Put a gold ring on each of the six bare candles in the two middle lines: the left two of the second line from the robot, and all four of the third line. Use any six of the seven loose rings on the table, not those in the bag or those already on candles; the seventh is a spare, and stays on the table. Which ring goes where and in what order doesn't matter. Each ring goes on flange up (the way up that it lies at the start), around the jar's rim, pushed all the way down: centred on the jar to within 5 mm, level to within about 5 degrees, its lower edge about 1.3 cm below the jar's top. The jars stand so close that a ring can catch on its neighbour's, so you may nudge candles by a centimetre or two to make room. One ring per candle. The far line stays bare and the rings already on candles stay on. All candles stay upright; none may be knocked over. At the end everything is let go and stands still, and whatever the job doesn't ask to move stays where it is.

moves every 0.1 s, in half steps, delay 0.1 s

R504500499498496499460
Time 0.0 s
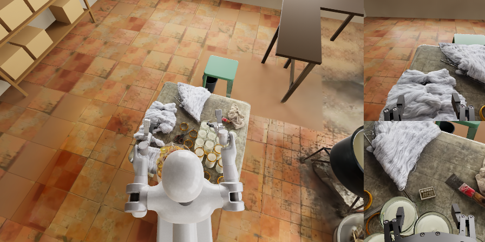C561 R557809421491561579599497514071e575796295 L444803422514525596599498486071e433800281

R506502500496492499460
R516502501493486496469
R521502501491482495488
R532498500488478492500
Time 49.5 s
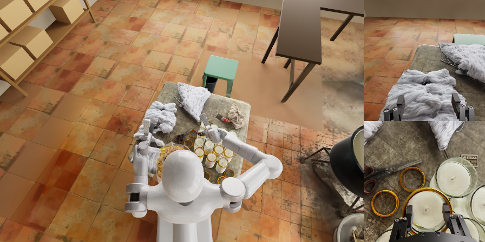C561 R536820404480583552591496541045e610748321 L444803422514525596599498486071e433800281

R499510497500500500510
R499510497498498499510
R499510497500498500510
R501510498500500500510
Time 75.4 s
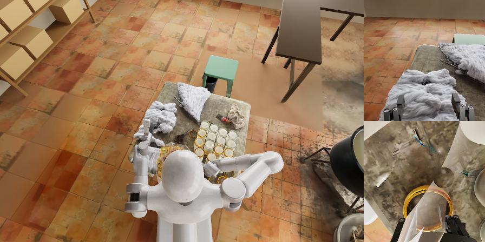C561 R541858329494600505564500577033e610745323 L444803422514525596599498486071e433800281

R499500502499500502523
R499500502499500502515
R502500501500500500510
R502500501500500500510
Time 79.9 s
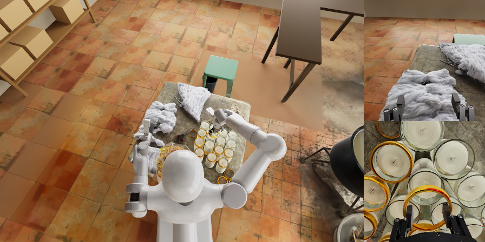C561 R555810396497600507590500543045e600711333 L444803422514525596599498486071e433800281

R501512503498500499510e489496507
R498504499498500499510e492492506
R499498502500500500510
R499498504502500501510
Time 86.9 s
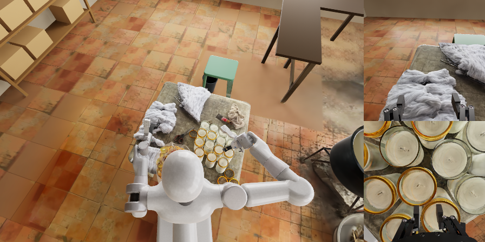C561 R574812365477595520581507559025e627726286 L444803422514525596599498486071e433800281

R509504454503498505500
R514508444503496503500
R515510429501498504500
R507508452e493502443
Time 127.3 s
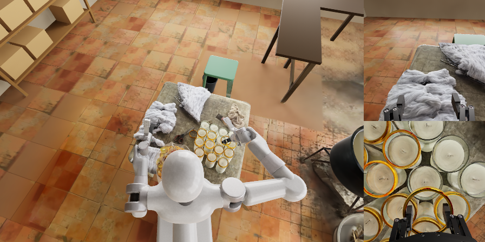C561 R575808381484594529589502545045e626734294 L444803422514525596599498486071e433800281

R490512511498500499509
R492506506500500500510
R494508506500500500510
R493510508500500500509
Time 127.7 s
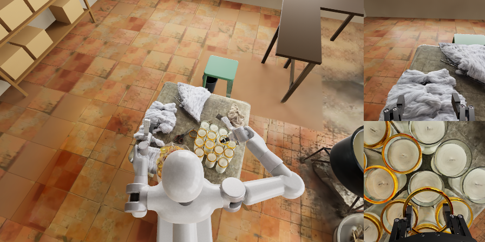C561 R574810383484594529590501545045e625735297 L444803422514525596599498486071e433800281

R492512510500500500509
R496508507500500500509
R497504503500500500510e499490508
R499502502500500500510e501490504
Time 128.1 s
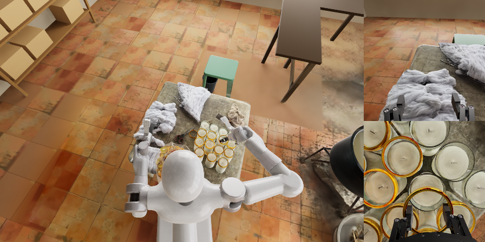C561 R573812384484595528589501545045e624736298 L444803422514525596599498486071e433800281

R500492506502500501509
R500492506502500501509
R501496504500500500509
R500500500498500499509
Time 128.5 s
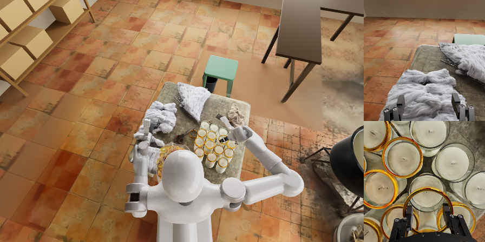C561 R573812384484594529589501545045e624735299 L444803422514525596599498486071e433800281

R498500499500500500510
R500500500500500500510
R500500500500500500509
R500500500500500500509
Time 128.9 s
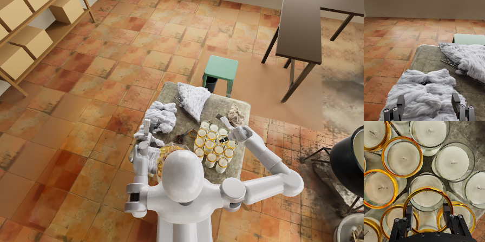C561 R573812384484595528590501545045e624735299 L444803422514525596599498486071e433800281

R500500500500500500510
R499504504500500500510
R496508507502500501509
R495512509502500501509
R494512504499500502510
R494514504499500502510
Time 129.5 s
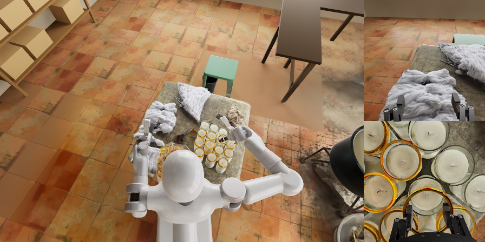C561 R572813386484594530590501545045e624735300 L444803422514525596599498486071e433800281

R496514507500500500509
R496516505498500499509
R496512505500500500510e496490511
R499512504500500500510e498488508
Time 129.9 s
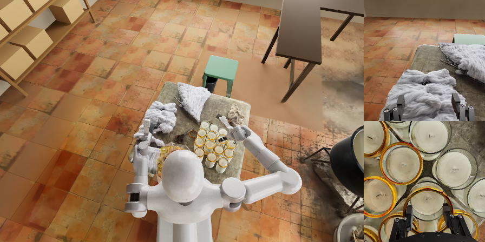C561 R571816387484594529590501545045e623736302 L444803422514525596599498486071e433800281

R498506508502500501509
R497508510502500501509
R497514503500498500509
R498514499500500500510
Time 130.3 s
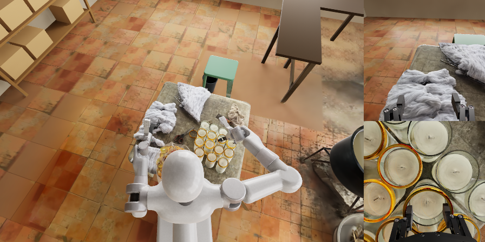C561 R571818388484594530589501545045e623735303 L444803422514525596599498486071e433800281

R498512499499500502510
R499510497497500501509
R501510498498500499509
R499508497500500500509
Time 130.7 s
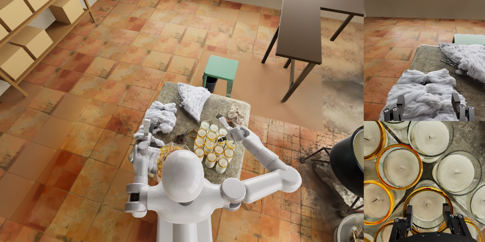C561 R571819388483594530589502545045e623735304 L444803422514525596599498486071e433800281

R501510498500500500509e499490504
R501510498500500500509e498488506
R499502502500500500510
R499502502500500500509
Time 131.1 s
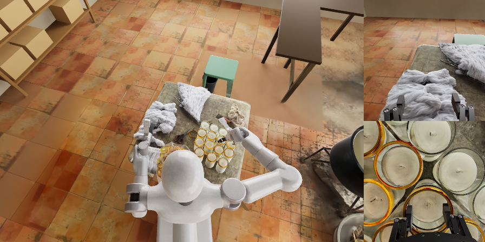C561 R571821388484594530589501545045e623734304 L444803422514525596599498486071e433800281

R499504502500500500509
R499506502500500500509
R498508499500500500509
R499510497500500500509
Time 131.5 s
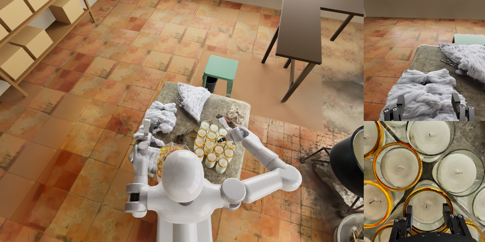C561 R571822388484594530589501545045e623734305 L444803422514525596599498486071e433800281

R499510497500500500509
R499512496498500499509
R500514494498500499509
R500500500500500500509
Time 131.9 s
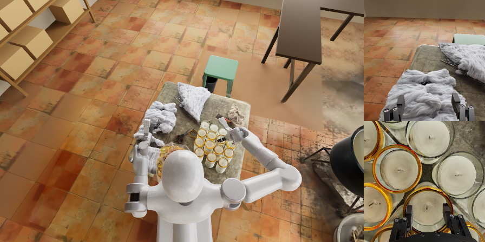C561 R571822389484594531589501545045e623734305 L444803422514525596599498486071e433800281

R500500500500500500509
R501502498500500500509
R500502500500500500509
R500502500500500500509
R500502500500500500486
R500502500500500500486
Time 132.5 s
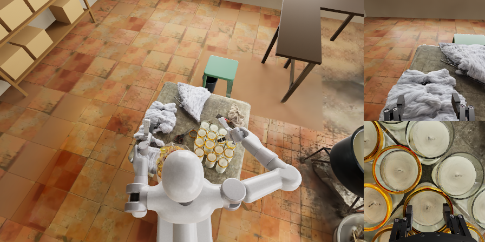C561 R571822389484594531589501545044e622734305 L444803422514525596599498486071e433800281

R501502498500500500490
hold
hold
hold
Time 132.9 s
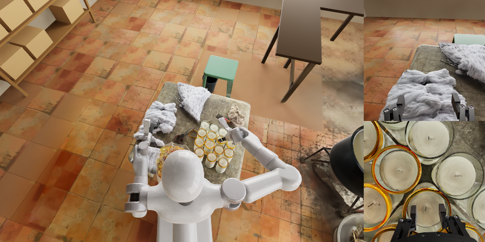C561 R571822389484594531589500545033e623734305 L444803422514525596599498486071e433800281

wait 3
R497488501
R497474503
R501452503502500501538
R507438498502500501537
R527432482503500499526
